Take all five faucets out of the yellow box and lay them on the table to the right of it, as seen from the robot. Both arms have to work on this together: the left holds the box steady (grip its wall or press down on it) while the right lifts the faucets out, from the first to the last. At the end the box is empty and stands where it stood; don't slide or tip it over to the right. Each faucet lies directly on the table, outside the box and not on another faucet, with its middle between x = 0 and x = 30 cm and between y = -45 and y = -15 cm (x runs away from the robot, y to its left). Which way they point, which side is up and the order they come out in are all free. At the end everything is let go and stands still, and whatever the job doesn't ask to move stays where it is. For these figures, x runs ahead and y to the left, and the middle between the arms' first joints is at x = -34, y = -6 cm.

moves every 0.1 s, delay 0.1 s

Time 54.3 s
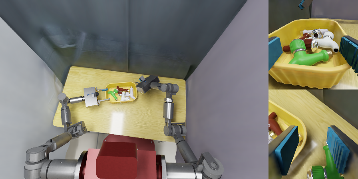C568 R509756372452574548576507565036e555727278 L454764350596512524525499403074e404739274

L498506498
L499506498
L499505499
L498506499
L499506499
R495499499e499500499 L499506498
R482496495e496499500 L498506498
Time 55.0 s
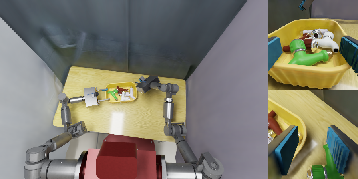C568 R509756372452574548576507565036e554726279 L454764350596513525525499403074e404739274

R465493489499499501500e493496501 L498506499
R452492483498498501500e490493503 L499506499
R445494478497499500500e488491504 L499506499
R443498474497499499500e487490504 L499506499
R447502472497500497500e487489504 L499506498
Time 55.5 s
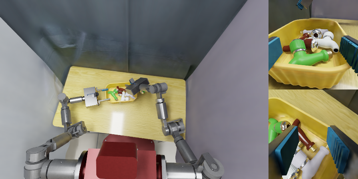C568 R484754363451576544575511565036e550724280 L454764350596512524525499403074e404739274

R453507472497501496500e487489504 L499506498
R461510474497502496500e489490503 L498506499
R471512477498503496500e491491502 L498505499
R480511482499504497500e493493502 L499506498
R487510488500503497500e495495501 L499506498
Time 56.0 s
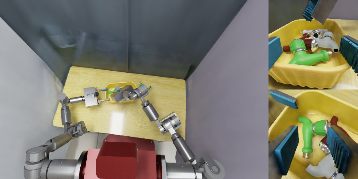C568 R466759352458581542579510561036e545719281 L454764350596512524525499403074e404739274

R493506494e496496501 L499506499
R498502498e498498501 L499506499
L498506499
L498506499
L499506498
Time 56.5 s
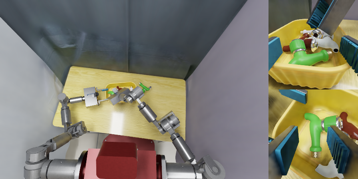C568 R463761349460581542580508560036e543718281 L454764350596512524525499403074e404739274

L499505498
L499506499
L499506499
L498506499
L498506499
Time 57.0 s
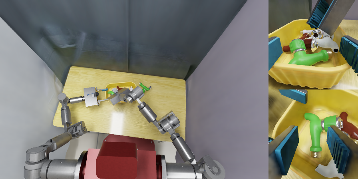C568 R463761349460581542580508560036e544718281 L454764350596512524525499403074e404739274

R500506501 L499506498
R499512501 L499506498
R499514500501499499500 L499506499
R500514500 L499506499
R500514501501499499500 L498506498
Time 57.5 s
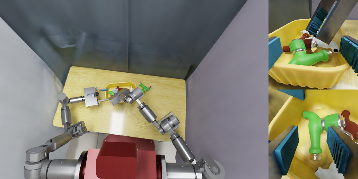C568 R463766350460581543580507560036e544719280 L454764350596512525525499403074e404739274

R500509501 L498506498
R499509500 L499505499
R500512500 L499506499
R500514500 L499506499
R500514500 L499506499
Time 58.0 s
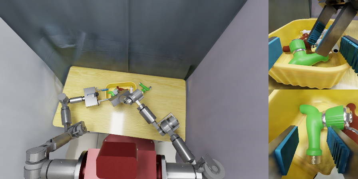C568 R463771350461581543579506560036e544721279 L454764350596512525525499403074e404739274

R500514499 L498506498
R500513499 L498506498
R500509500 L499506499
R500505500 L499506499
R500502500 L498506499
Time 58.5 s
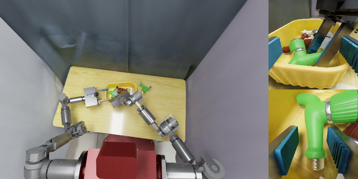C568 R462777350460581543579507560036e543722278 L454764350596512525525499403074e404739274

L498506498
R500500500500499500464 L499506498
R500500500500499500464 L499506499
R500500500500500500480 L499506499
R500500500500500500480 L499506499
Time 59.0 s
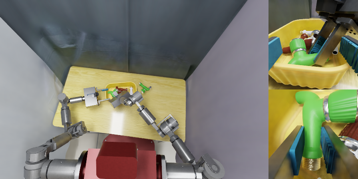C568 R463777350461581543579506561020e544723278 L454764350596512525525499403074e404739274

R501500500500500500480 L499506498
R501494500 L498506498
R502488500 L498506499
R506478500 L499506499
R509469501 L499505499
R510466501 L499506498
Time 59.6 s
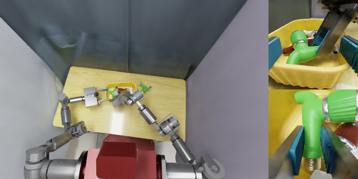C568 R465771349461582543579506561020e545722279 L454764350596512524525499403074e404739274

R509467500 L499506498
R516470497 L498506499
R524473495 L498506499
R516486497 L499506499
R505497500 L499506499
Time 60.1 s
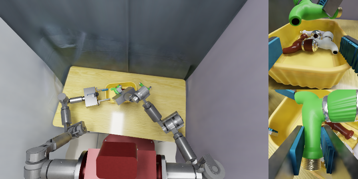C568 R473755349461581543579506561019e550721283 L454764350596512524525499403074e404739274

L499506498
L499506498
L499506499
L499506499
L498506499
L498506498
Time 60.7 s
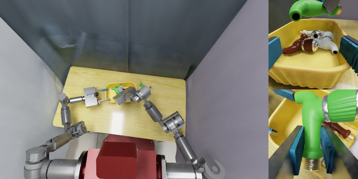C568 R473755349461581543579506561019e550721283 L454764350596512524525499403074e404739274

R499498499e499500499 L499506498
R499494497500498501490e498503496 L499506499
R500489495501495502490e497507492 L499506499
R504484495502494503490e496510488 L499506499
R511482497502494504490e496512485 L498506498
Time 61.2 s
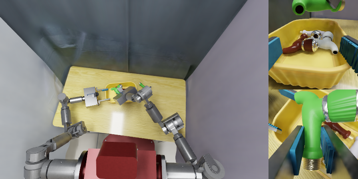C568 R473752347457580542576506565019e549723281 L454764350596512524525499403074e404739274

R520484500502496505490e495514482 L498506498
R530488503501498505490e495514480 L499506499
R541495505500500503490e495513480 L499506499
R551504504500502502490e496513479 L498506499
R559515501498503501490e496513478 L499506498
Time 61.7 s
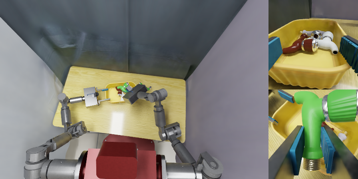C568 R492746348450575543572509569019e546730270 L454764350596512524525499403074e404739274

R563525497496505500490e497511479 L499506498
R562530492495506500490e498510481 L498506499
R557532487494505499490e498508483 L499506499
R548531484494504499490e498506486 L499506498
R535525485495503499490e499505489 L498506498
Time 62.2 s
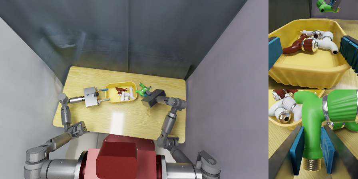C568 R522760343454579540577513562019e545735262 L454764350596512525525499403074e404739274

R520515490496502499490e500503494 L499506499
R508505496e500501498 L499506499
R502501499 L498506499
L499506499
L499505498
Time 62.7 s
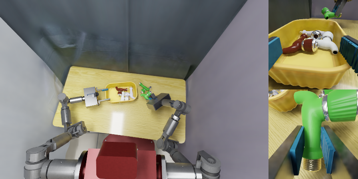C568 R528764340455581538578515560019e545736259 L454764350596512524525499403074e404739274

L498506498
L499506499
L499506499
L498506499
L499506498
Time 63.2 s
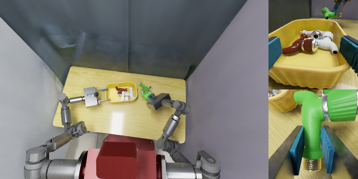C568 R528764340455581538578515560019e545736259 L454764350596512524525499403074e404739274

R500506500 L499506498
R500512500 L498506499
R500514499 L499506499
R500514500e518513493 L499506499
R500510500e522514495 L498506499
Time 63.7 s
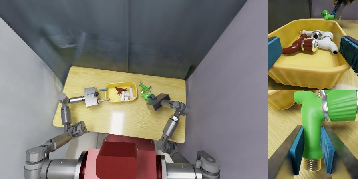C568 R527769340455580539578515560019e546738257 L454764350596512524525499403074e404739274

R501511500 L498506498
R500513500 L499506498
R500514500e515510493 L499506499
R500514500e520511493 L499506499
R502510500 L499506498
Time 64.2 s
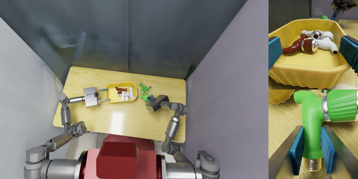C568 R528775340455581539578514560019e553742255 L454764350596512524525499403074e404739274

R501506500 L498506498
R500505500 L498506499
R500503500501501500517e511505498 L499506499
R500501500501501500517e511504499 L499506499
R502501500500500500510 L499506498
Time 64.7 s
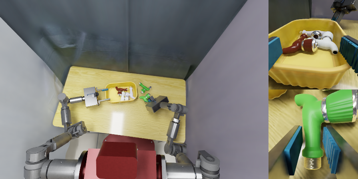C568 R527777340455580539579514560031e557744253 L454764350596512524525499403074e404739274

L499506498
L499506499
L498506499
R507478493 L498506499
R515456487 L499505499
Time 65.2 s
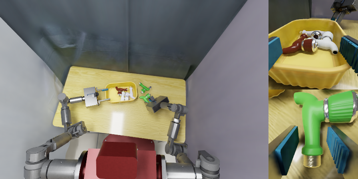C568 R528775338455581538578515560036e558744255 L454764350596512524525499403074e404739274

R495455499506494498507 L499506498
R472462511511489495507 L499506498
R478479508507493497500e502495512 L498506499
R495494502e508500505 L498506499
R502501500 L499505499
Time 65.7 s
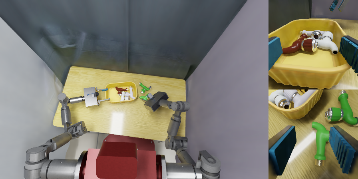C568 R523759340455578542573505568042e558742261 L454764350596512524525499403074e404739274

L499506498
L499506498
L499506499
L498506499
L498506498
